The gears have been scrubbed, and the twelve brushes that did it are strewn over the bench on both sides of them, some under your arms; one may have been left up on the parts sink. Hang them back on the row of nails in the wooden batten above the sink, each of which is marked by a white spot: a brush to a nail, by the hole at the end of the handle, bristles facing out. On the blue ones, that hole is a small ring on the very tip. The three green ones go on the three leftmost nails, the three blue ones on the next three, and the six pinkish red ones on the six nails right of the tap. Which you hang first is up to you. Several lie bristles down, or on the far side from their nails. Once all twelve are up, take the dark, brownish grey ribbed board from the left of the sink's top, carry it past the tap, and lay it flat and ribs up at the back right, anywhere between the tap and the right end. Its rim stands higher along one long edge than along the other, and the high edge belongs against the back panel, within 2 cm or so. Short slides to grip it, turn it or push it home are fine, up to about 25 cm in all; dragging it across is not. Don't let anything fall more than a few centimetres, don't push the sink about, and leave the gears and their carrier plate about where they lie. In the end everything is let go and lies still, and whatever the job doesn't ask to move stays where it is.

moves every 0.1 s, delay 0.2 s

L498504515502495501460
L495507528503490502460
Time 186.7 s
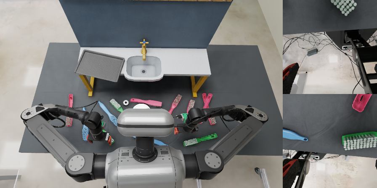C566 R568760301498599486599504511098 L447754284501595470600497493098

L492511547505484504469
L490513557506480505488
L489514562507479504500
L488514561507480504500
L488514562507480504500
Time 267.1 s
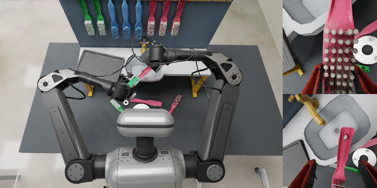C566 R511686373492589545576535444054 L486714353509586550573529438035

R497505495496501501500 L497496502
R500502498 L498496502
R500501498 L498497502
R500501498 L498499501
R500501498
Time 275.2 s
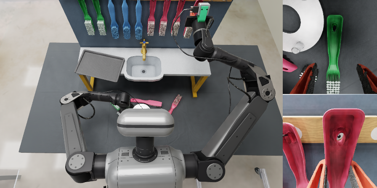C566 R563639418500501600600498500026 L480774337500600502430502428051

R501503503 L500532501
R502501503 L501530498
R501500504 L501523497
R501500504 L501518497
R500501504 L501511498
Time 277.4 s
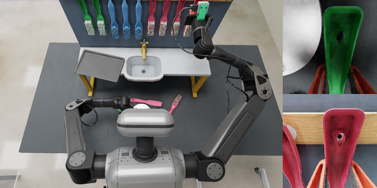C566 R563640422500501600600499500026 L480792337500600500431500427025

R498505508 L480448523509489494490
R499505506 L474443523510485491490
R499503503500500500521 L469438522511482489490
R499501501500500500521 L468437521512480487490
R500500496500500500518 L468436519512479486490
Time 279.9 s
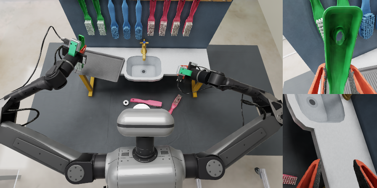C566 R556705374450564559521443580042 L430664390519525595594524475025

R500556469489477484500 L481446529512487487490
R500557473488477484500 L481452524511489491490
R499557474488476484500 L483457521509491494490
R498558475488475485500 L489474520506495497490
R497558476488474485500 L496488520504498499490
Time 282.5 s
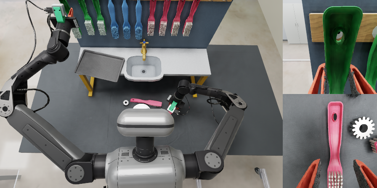C566 R557773346488598483416499554042 L419640417498502600600501502025

hold
R499510499500500500508 L500501500
R498519499500500500508 L501503500
R497529497500499500505 L501504501
R494534494 L501506503
R493534492 L501506505
R493532492 L501505505
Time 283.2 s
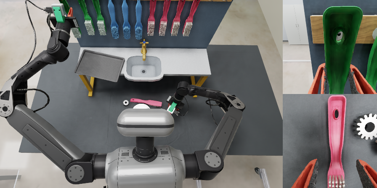C566 R558780347489598483416500554049 L419640417498501600600501502025

R494525493 L501505505
R495519495 L502505505
R496512497 L502504506
R497508498 L502504506
R497505499500500501460 L503504506
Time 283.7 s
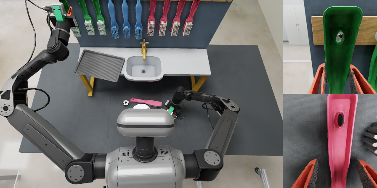C566 R556791344489598482415500553049 L418640418497501600600501503025

R497503500500500501460 L503504507
R497501500500500501464 L503504505
R497501500500500500476 L503504504
R498501501501500500476 L503504503
R498501500501499500476 L503504503
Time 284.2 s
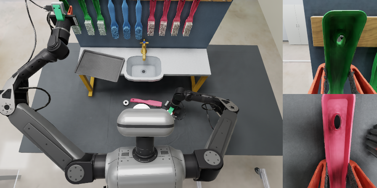C566 R556793344489598482416500554025 L418640419497501600600500503025

R498501500 L503504502
R498501500 L502504502
R498501500 L502504502
R498501500 L502504502
L502503501
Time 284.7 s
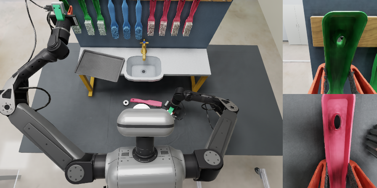C566 R556793344489598482415500553025 L418640420497501600600500503025

hold
L498498499
L498499499
hold
R499493499 L499500503
R499486499 L498499507
R502472505501503502490 L498500510
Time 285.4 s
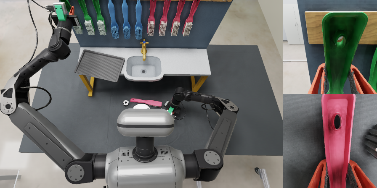C566 R556793344489598482415500553025 L419641420498502600600501502025

R506461512503507503490 L500503512
R511450520507515506490 L500506510
R513445523509520509490 L500505508
R516441524509524511490 L500503504500500500521
R518439524509527512490 L500502502500500500521
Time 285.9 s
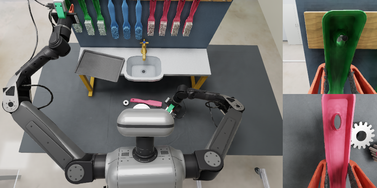C566 R553779346479597489423491563025 L419641424498502600600500502025

R518438522510528513490 L500501497499500500517
R518438521510528513490 L501502492
R518438521510527513490 L501501480
R518438522510527513490 L499501470
R518438522510526513490 L507507466499503501516
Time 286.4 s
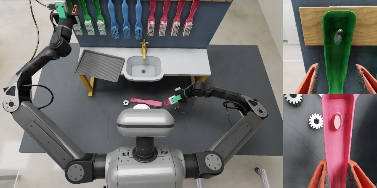C566 R556753355458589516463467587025 L420643423498502600600502502044

R517438522510525513490 L517517468498506503516
R517437522511525515490 L527529467496509505509
R516437522511524515490 L531535464495511507500
R516438522511523516490 L531542462494513509500
R515438523511522517490 L531544462494513510500
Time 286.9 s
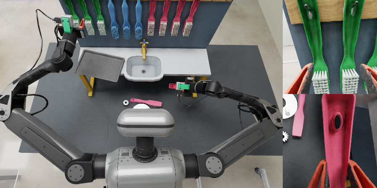C566 R560726365451573548514452587025 L429649407508505600599508491059

R515439523511521518490 L532544462494513511500
R515439523512520518490 L535545462494514511500
R514439522512519518490 L536545463494515511500
R514440522512518519490 L536546464493516511500
R514440524512518519490 L536546466494516511500
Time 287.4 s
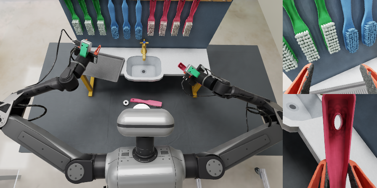C566 R565698377455548576559452565025 L446669389529517594591526467059

R515442525512517519490 L537547466494516511500
R513442527512517519490 L538548467494516510500
R512443527512517519490 L540548467494517510500
R510443528513516519490 L542549467493518510500
R509443528514515519490 L541549467493518509500
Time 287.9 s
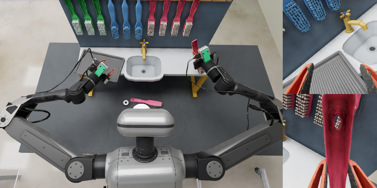C566 R572672389470518594589471534025 L464691373548532582572539443059

R509446526514514517490 L540550469493518509500
R507449525514513515490 L540552469492518509500
R507455522512510511490 L541553472492518509500
R507460520510508508490 L541554474492518509500
R506478520506505504490 L540556479492517510500
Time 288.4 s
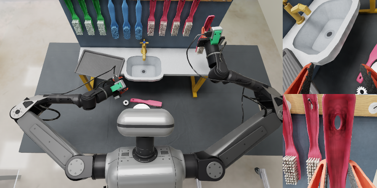C566 R577648403493490599600496506025 L482714359562549561543544421059

R503493521503502501490 L539557482491517510500
R501502518 L539558487491516510500
R502505516 L539558491491515510500
R502502511 L540557496491515510500
R503501508 L540556499491515510500
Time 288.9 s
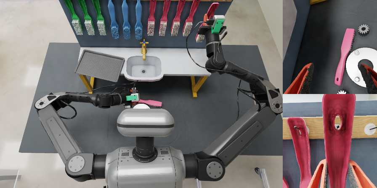C566 R578641412499481598600501501025 L500741351565567536510539409059

R503500506 L537549504492512508500
R504499505 L535543506493509506500
R504498504 L527532509495505504500
R504498503 L522525509497503503500
R504498502 L512513505
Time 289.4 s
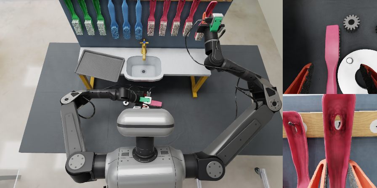C566 R578642416499482598600501501025 L515765354559579515485529405059

R504498500 L506506499
R504497500 L502502497
R504497499 L501501497
R504497499 L501501497
R504498500 L501501497
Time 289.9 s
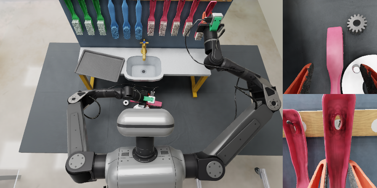C566 R578642416499482598600501501025 L519770357558580513483528405059

R504499500 L501501498
R503500500
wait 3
R501500500 L505508502500499500500
R502500500 L510516504
R502501500 L515523505500498500500
R502502500 L518525506
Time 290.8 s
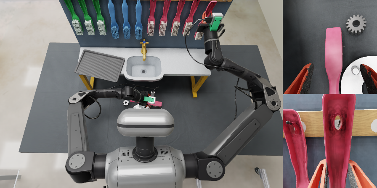C566 R578642416499482598600501501025 L520772357558581512483527405059

R501502502 L519524505
R500502503 L519522504
R501501504 L515516503
R499500504 L512512502
R498500504 L507507503
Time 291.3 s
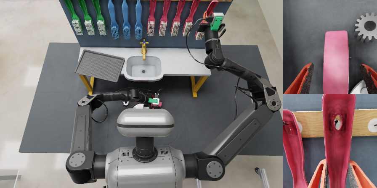C566 R579642417500482598600501500025 L528784359557581513485526405059

R497499504 L504505503
R496499504 L502501503501499500460
R495499504 L501500502501499500460
R495499504 L501500501501500500460
R495500504 L500500501501500500467
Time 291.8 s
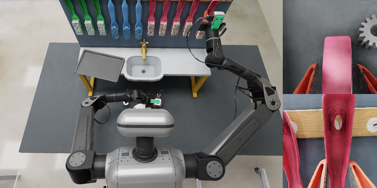C566 R581643419500482598600502500025 L530786359557581513485526405040

R495499503 L500500501500500500467
R496499502 L500500501500500500467
R495499502
R495499501
R495499501
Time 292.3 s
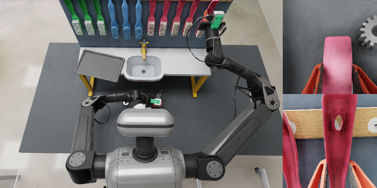C566 R581643420500482598600502500025 L530786360557581514486527405034

R495499501
R496500501
R496500500
R497500500
R502500499
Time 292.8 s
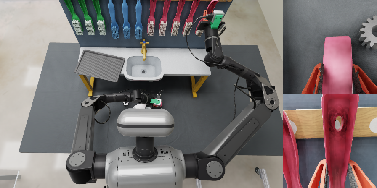C566 R580643420500482598600501501025 L531786360557581514486527405034

R503500499
R503500500
R504499500
R505498500
R504499501
R504501502
R503501503
R502501502
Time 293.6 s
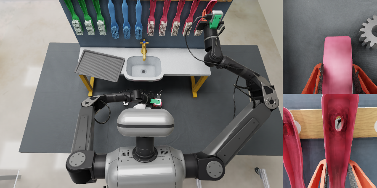C566 R579643420499482598600501501025 L531786360557581514485527405034

R502501502
R501501503
R502501502
hold
hold
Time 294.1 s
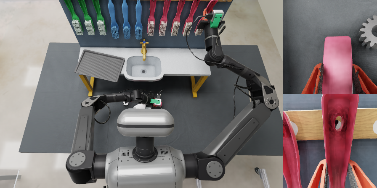C566 R580642421499481598600501501025 L531786360557581514485527405034

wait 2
R501500504 L500492500
R500501507 L500485500
R499502509 L501474492498500499490
R499504510 L502465487496500498490
R499504509 L499459481490497497490
R499505507 L495455479486494497490
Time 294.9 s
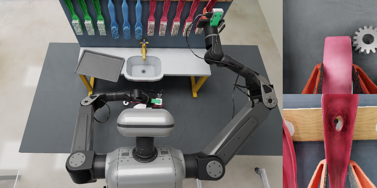C566 R580643424499481598600501501025 L532781356558581511486523404034

R499503503499500501521 L492449479483491498490
R499502502499500501521 L491446479481489498490
R499502496500500500518 L491444482479487499490
R498502491 L492444484477484499490
R498503479 L494446490477482500490
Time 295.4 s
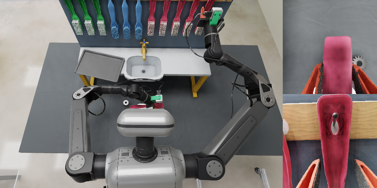C566 R580643426500481598600501500043 L530758344561579494502490400034

R502504470 L494449494477481501490
R498508465500498499509 L497454503477480501490
R492512463501496496509 L498456508477478501490
R486518459505495493505 L500460516476477502490
R484522456507494491500 L501461520477477502490
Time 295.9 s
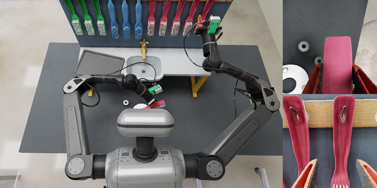C566 R576646414496481598600499503051 L528733339565574480534449421034

R482531453507492489500 L504463525477477502490
R482532451508491488500 L506463526477478501490
R482534450508492488500 L508464529476478502490
R482535450508492488500 L509464529476479502490
R480536450508491488500 L510467527478482502490
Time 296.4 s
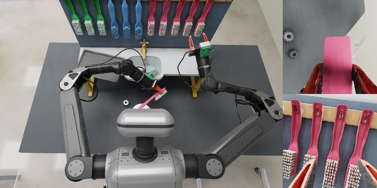C566 R565654391479467592597479515053 L529715349572566477559425471034

R481536451508492487500 L510470524480485502490
R480536451507492487500 L510476518484489501490
R478536451507492488500 L509480514487492501490
R477535451507492489500 L505490507493496501490
R475535451507491489500 L503496502
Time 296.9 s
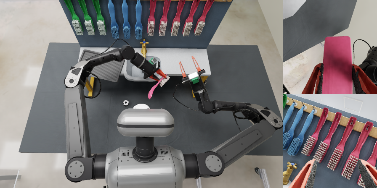C566 R554667366457457580586454521053 L533701361577559474563424517034

R472534452508491489500
R471534453508491489500
R470532458506491490500
R469528462505492492500
R474521470504493495500
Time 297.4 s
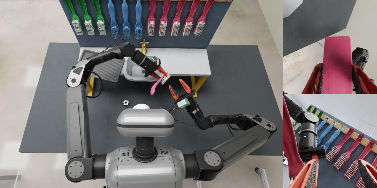C566 R541680343438454564571433520053 L534700362577558474563425521034

R477517475503493497500
R487510486501496498500
R493504494
R498501498
R498500498
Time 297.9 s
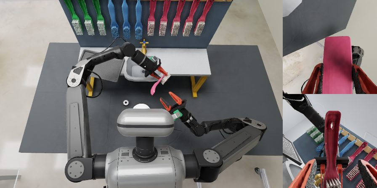C566 R531687332430455555563425519053 L534699362577558474563426521034

R499500498
R499500498
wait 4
R493498507499499499500
R488496513
R482489517500499499500
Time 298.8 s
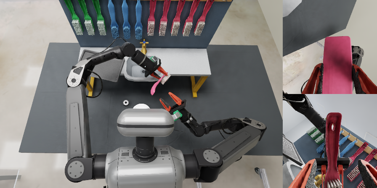C566 R531688331429456555563425521053 L534699362577558474563426521034

R479486519
R479483518
R480483515502499500500
R484486511
R488488509
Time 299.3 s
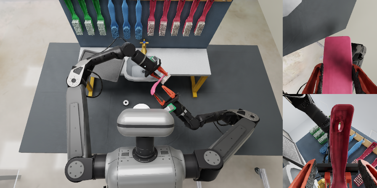C566 R522685339427459555561425525053 L534699362577558474563426521034

R492492506
R495494505
R498496503501500501460
R500498503501501500460
R501499503500501500460
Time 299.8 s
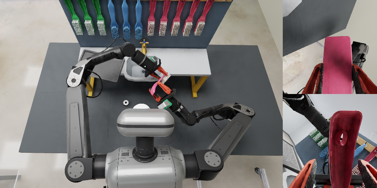C566 R518682342427458554561425525047 L534699362577558474563426521034

R500499502500501500474
R500499502500501500474
R500499501500500500474
hold
hold
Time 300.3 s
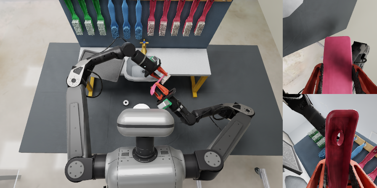C566 R518681342427458554561425524027 L534700362577559474564426521034

hold
hold
L500500500500500500526
L500500500500500500526
L500500500500500500522
L499501500500500500505
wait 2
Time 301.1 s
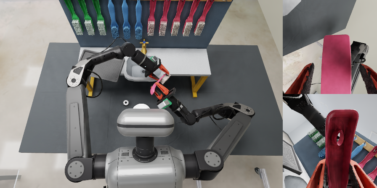C566 R518681343427458554561425524027 L534699362577558474563425522058

hold
L494497502
L489493504
L479485508
L471478512
R513495504496504503490 L466485512510501501475
R525490508492507505490 L464496508518504503475
R539481517490511508490 L465505502524505504486
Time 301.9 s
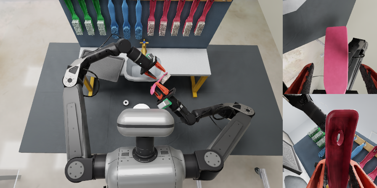C566 R518681343428458555562426525027 L527694364576559473564425519054

R548474525490514510490 L467507501527505504500
R550470532491515510490 L466508500529506504500
R548467534493514510490 L465508500530506505500
R547465536494514511490 L463508499531506506500
R547465538494514511490 L462507499533507506500
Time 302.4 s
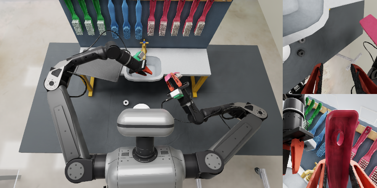C566 R536673354446462575578443526027 L512698364570571495569431479035

R546465538494513511490 L462507499533507506500
R546464538495513511490 L461507499532507507500
R546463538495513511490 L462507499532508507500
R545464537495513512490 L462508500531508506500
R545464537495513512490 L463510499531508506500
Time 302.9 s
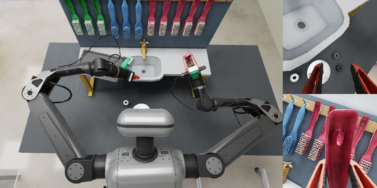C566 R557660373470467589591463516027 L495702364563573529569465437035

R544465537494513512490 L463515498530507507500
R543465537494513512490 L464516497530507507500
R540465536495512512490 L464516496530507508500
R535467534496510511490 L465516496529506508500
R532470533496509511490 L466516495528505509500
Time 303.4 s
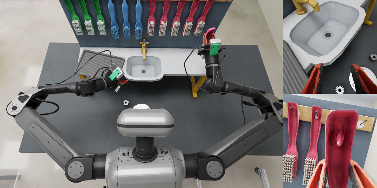C566 R580647392498476597599485498027 L479705364561555557559516421035

R527476529498507508490 L466515495528504510500
R522480526500506506490 L467514495528503510500
R511492525501503503490 L467513495526501511500
R500502525 L467513495525500512500
R494507521 L469511495525500514500
